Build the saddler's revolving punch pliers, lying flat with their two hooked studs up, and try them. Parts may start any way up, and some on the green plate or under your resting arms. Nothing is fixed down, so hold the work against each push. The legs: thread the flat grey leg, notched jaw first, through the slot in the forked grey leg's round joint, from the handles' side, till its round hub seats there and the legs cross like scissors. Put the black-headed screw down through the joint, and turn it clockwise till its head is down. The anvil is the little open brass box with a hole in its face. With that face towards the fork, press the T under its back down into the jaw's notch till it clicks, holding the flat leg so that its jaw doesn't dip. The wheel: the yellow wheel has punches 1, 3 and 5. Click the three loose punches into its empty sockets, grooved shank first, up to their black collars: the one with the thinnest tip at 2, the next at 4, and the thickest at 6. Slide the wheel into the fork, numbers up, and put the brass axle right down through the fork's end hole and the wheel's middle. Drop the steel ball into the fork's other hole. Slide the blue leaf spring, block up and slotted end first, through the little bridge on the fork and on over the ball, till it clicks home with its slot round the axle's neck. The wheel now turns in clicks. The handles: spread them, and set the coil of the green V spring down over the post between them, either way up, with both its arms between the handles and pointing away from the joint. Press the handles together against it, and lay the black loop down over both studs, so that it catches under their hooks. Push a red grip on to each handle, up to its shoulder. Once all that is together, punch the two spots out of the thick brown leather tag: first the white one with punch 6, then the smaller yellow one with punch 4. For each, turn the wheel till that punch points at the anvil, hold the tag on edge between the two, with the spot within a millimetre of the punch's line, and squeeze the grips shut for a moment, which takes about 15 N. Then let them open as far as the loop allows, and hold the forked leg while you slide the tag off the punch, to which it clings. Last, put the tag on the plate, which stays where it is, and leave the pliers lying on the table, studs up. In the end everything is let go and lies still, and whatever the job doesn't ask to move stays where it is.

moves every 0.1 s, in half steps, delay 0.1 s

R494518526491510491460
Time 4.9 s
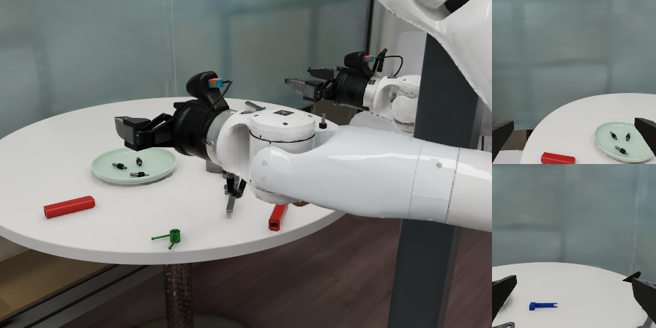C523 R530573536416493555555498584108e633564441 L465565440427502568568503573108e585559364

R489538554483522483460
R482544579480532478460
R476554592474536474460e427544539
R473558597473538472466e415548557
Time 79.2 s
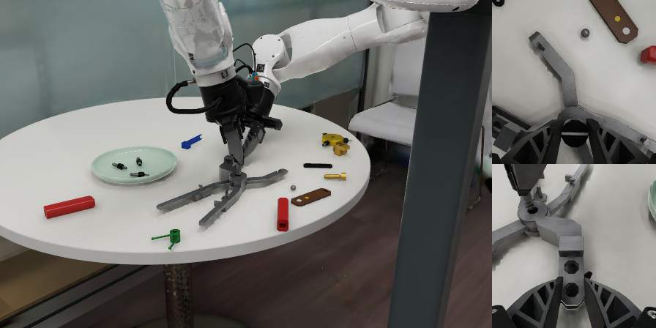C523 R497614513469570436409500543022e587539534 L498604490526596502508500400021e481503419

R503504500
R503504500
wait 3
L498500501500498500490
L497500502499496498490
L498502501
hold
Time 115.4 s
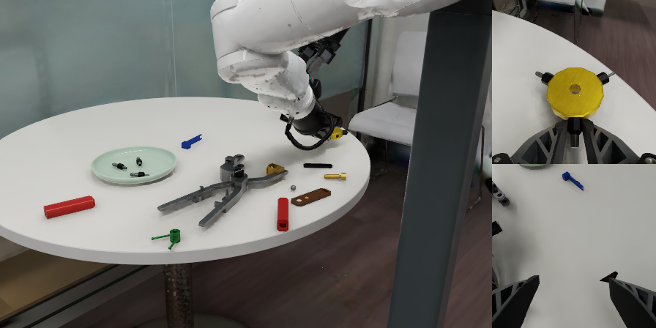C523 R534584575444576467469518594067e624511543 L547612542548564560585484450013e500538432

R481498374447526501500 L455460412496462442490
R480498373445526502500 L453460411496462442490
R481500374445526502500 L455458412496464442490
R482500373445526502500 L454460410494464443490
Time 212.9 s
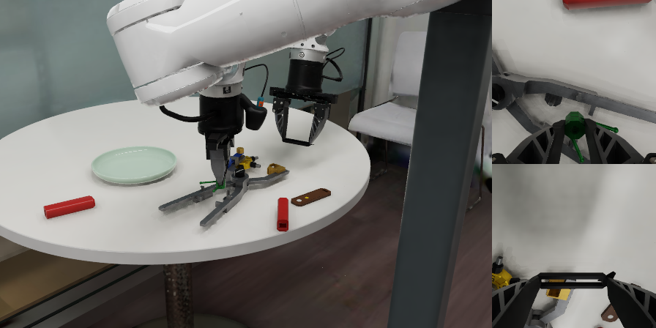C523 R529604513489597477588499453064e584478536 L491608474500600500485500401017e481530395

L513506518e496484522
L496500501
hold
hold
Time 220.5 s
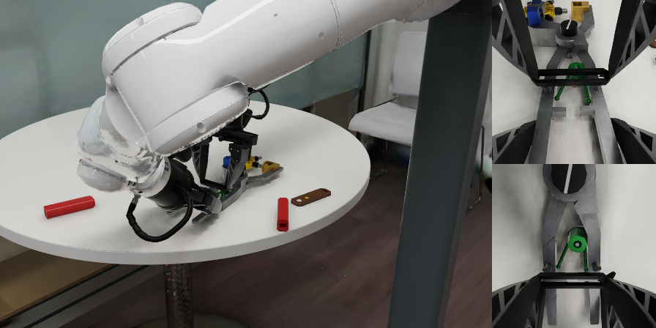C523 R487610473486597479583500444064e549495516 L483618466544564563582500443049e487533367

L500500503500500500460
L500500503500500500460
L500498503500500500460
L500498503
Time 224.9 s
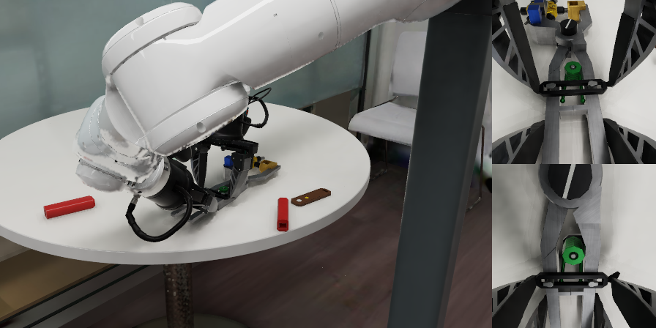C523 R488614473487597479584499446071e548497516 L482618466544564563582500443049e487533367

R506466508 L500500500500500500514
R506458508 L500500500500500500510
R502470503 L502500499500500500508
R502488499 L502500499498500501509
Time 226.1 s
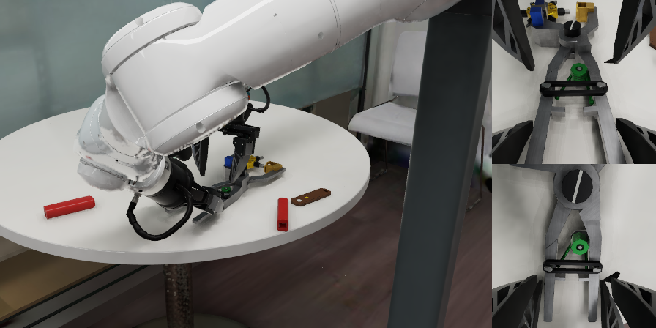C523 R488608475487597479584500446071e550493517 L482617467544564563582500443083e486533367

L499502496
L502502496
L502502496
L502502496
L496494488
L492486481
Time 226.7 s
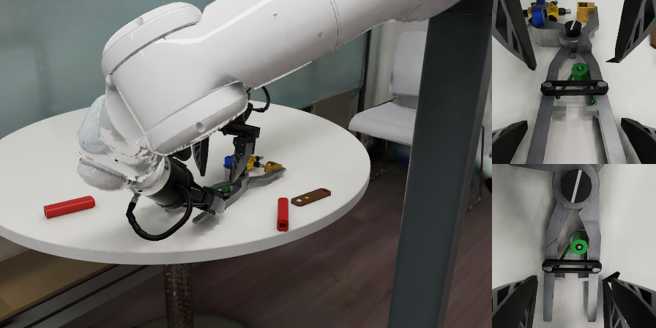C523 R488608475487597479584499446071e550493517 L482617466544564563582500443083e487533366

L492488486
L492488489
L494488487
L491486487
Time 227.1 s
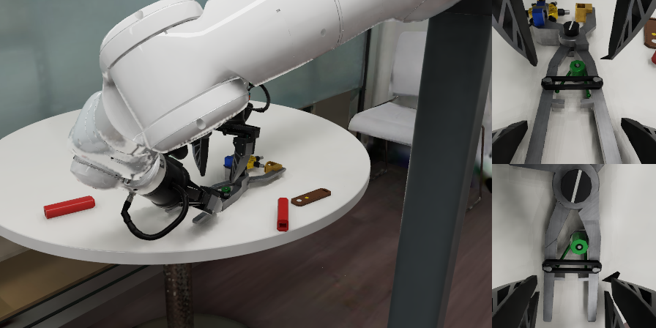C523 R488608475487597479584499446071e550493517 L480615463543564563582500443083e487532365

L493486490
L493488490
L495488489
L495488489
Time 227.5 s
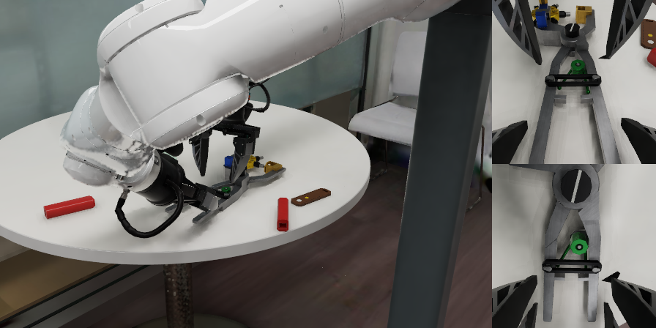C523 R488608475487597479584499446071e550493517 L479613461543564563582500443083e487530363

L495492493
L498496497
hold
hold
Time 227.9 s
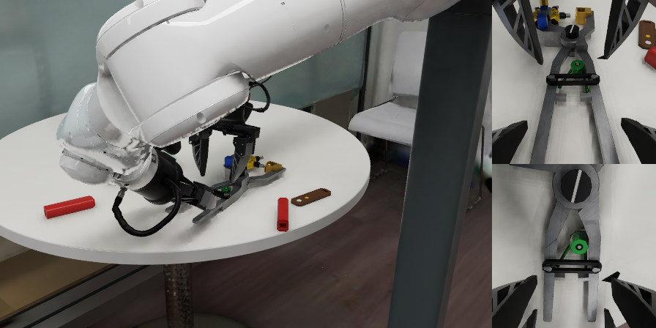C523 R488608475487597479584499446071e550492517 L479612461543564563582500443083e487529363

R511494526504486499481 L509490499502518506460
R519488552509472499481 L516482499504536512460
R525484585514460500489 L524478503504552517466
R531482598516452499500 L531478503507564520485
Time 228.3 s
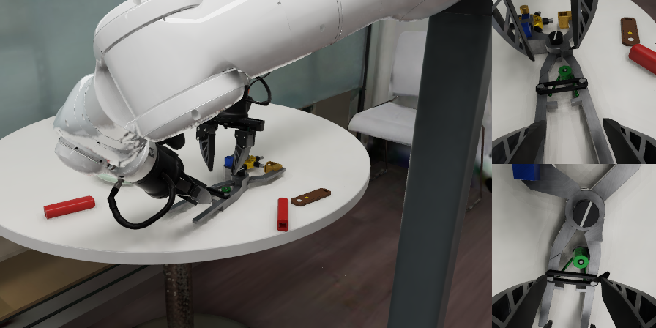C523 R492606483491598481593501463053e552488518 L482609460552567553567506426042e485529366

R536480607518450497500 L536480506508566521495
R534478605518450497500 L538482505507566520500
R534478605518450497500 L539486504507566520500
R533480604519450499500 L539488507508566521500
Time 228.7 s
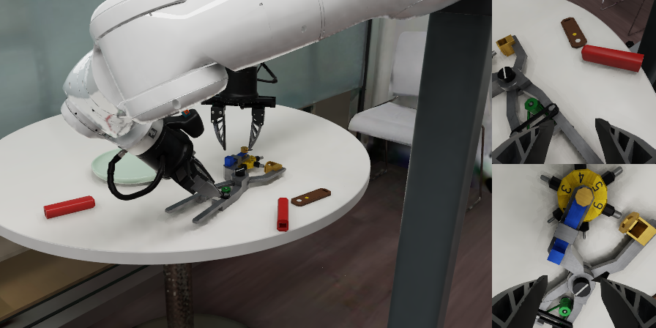C523 R499601504498600491600502501052e555481518 L489605460562573529523518404037e482528376

R530482589516458499500 L542492505508568521500
R527484574513466498500 L545492505507568520500
R514492541506482498500 L545496505507568520500
R505498514 L545498505508568521500
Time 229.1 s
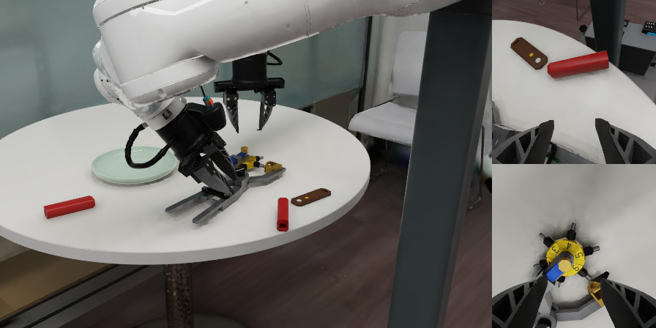C523 R504598518500600500597500525052e558476519 L497604461558581503473523406037e480527386

L545498505508568521500
L544500504507568520500e492470555
L544502504507568520500e491466557
L540504501506568523500
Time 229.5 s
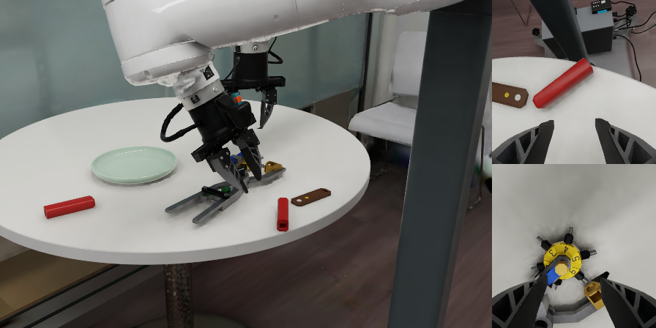C523 R504598518500600500597500526052e559476519 L506604461542589483430520431037e479524396

L543506502508568521500
L544506504507568520500
L544510504507568520500e505478560
L542512505507568520500e507474563
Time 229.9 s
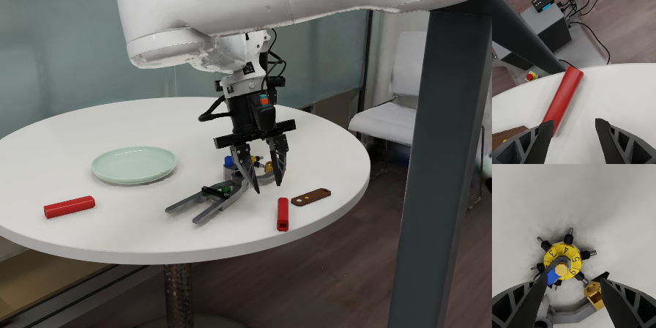C523 R504598518500600500597500526052e559476519 L514606462517595474404510473037e480522406

L534512500505560518500
L530512501506550515500
L517508500503526508500
L506502498500510503500e503480518
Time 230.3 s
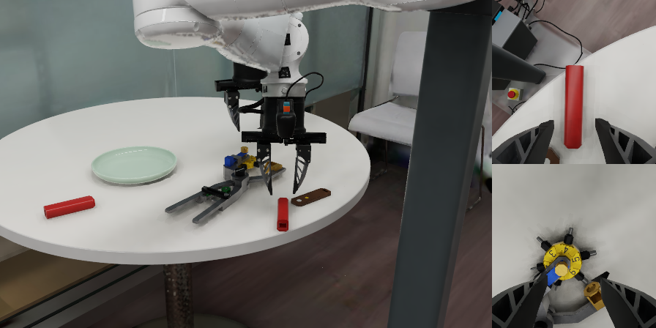C523 R504598518500600500597500526052e559476519 L519608462499597475400500506037e481518414

Le500488507
L496500501
hold
hold
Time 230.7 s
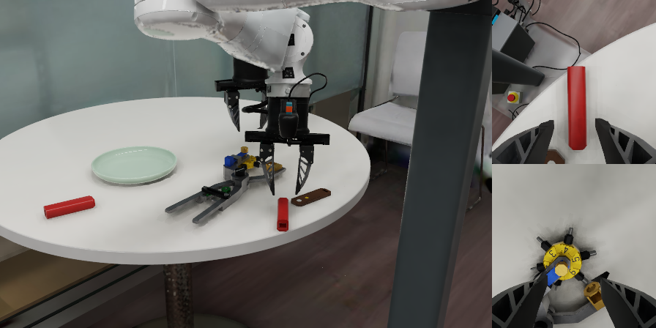C523 R504598518500600500597500526052e559476519 L520608462499597474400500507037e481517416

L496522498
L495546493
L500550486
L502542486
L500530490
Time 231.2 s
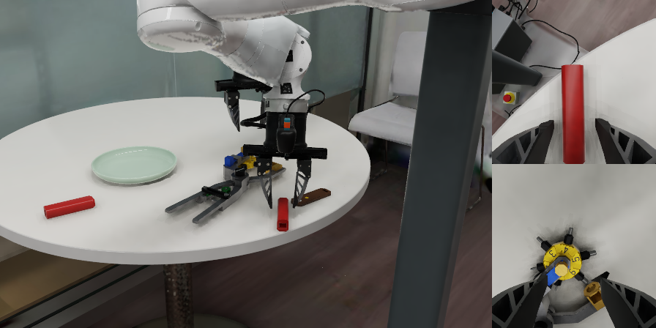C523 R504598518500600500597500526052e559476519 L518616461498597475400500507037e482520416

L501522492e501490512
L499512496e499482513
L494502499
L498500501501498502463
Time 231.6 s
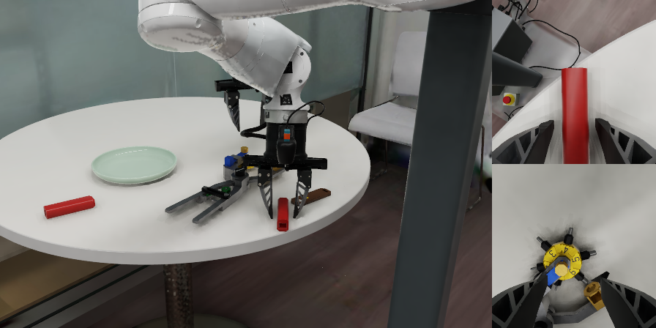C523 R504598518500600500597500526052e559476519 L519619460498597474400500507037e482520416

L500500500500498500463
L502500499500500500477
L500500497500500500481
L500500500500500500481
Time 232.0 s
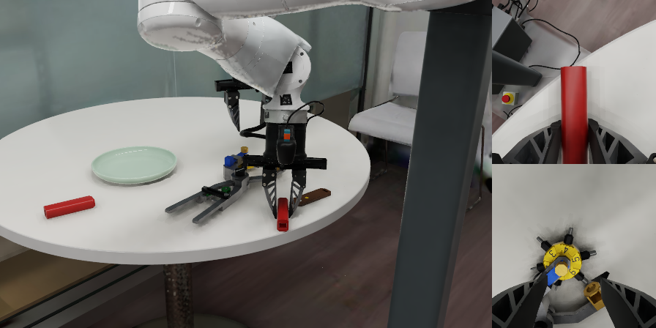C523 R504598518500600500597500526052e559476519 L519619460499597475400500506020e482519417

L500500500498500501481
L499488498
L500476500
L489478488502482499490
L477486477500462500490
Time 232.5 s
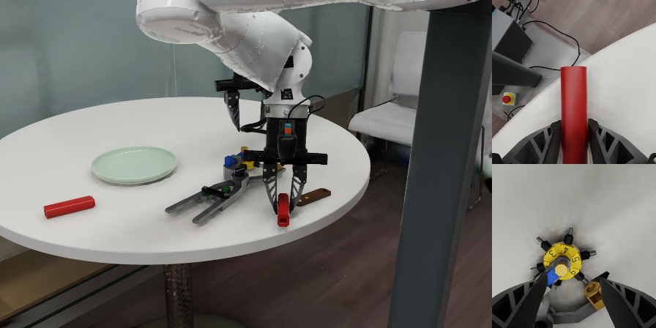C523 R504598518500600500597500526052e559476519 L519615459500597475400500501020e481516415

L463486465500444500490e478460452
L457484459500434500490e478460437
L449484455498430501490
L452484456498428501490
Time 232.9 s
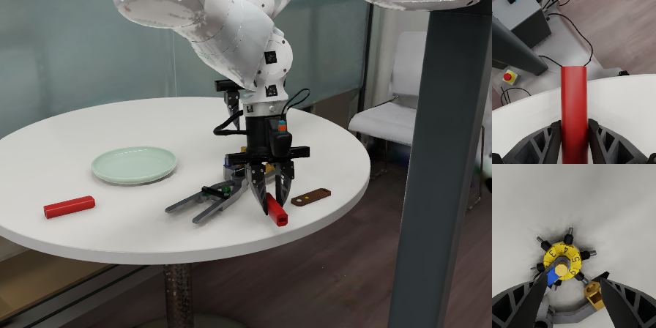C523 R504598518500600500597500526052e558476519 L511613452511597477410500457020e477510404

R494506467 L453486457500428500490
R490512436 L453488457500430500490
R485518398 L450488457500428500490
R485520384 L451488458500428500490e510506403
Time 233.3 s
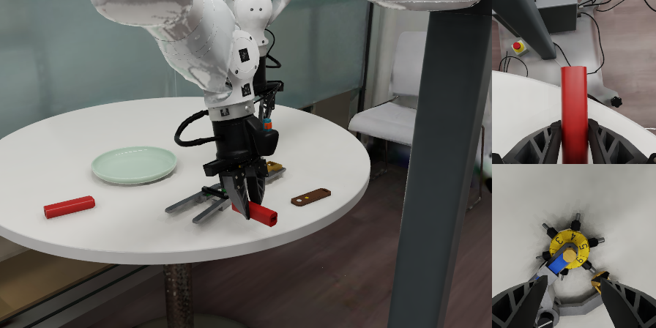C523 R502600508500600500597500524052e555477515 L501610445521597485443500418020e476508387

R487518390 L450490459500428500490e516510404
R489514408 L451494461500428497490
R493508451 L450496464500428497490
R497502482 L446498465500428500490
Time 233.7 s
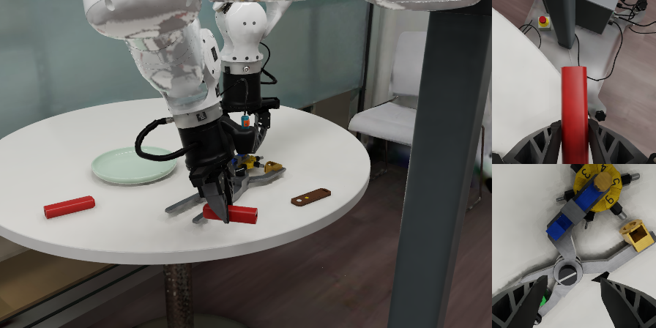C523 R500603491501600500597500526052e550479510 L491608438526597498492500400020e479508370

L444500466500428500490
L445504467500428500490
L444510473500428500490
L444516478500428500490e521518461
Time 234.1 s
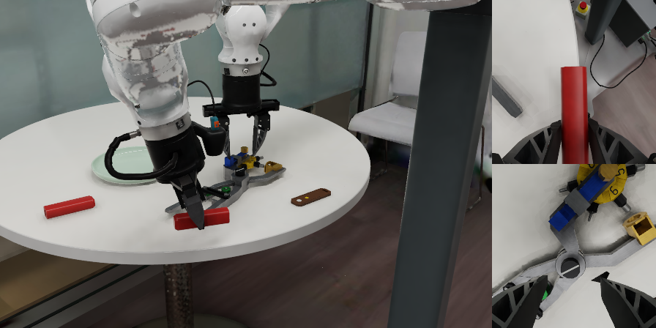C523 R500603491501600500597500526052e549479509 L480609433523597511543500409020e483509359

L453530496500428500490e514526478
L464540511500428497490
L487538519500442497490
L500534524500454500490
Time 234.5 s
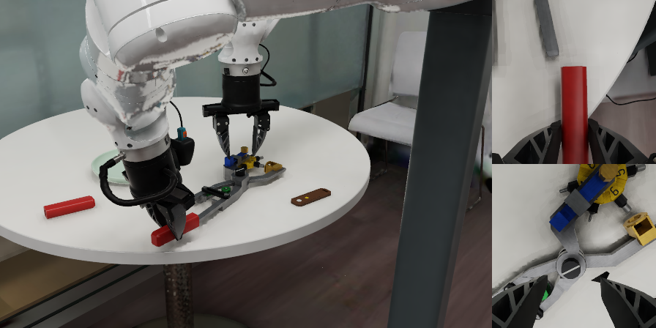C523 R499603491500600500597500526052e549479509 L471615434514597521581501442020e485513356

L510520515499476498490
L511506505
L504500502
L504500502
